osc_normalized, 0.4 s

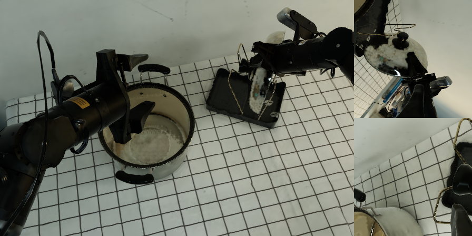R 452 -237 203, 57 35 -75, -23 -80 -55, 15. L 349 37 360, 58 -68 -45, 58 -4 81, 76. Camera 25 59 816, 47 -12 -87, -24 -97 0

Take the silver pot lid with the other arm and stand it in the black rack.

[-0.006, -0.027, -0.144, 0.012, 0.019, 0.007, 1.00, 0.000, 0.000, 0.000, 0.000, 0.000, 0.000, -0.53]
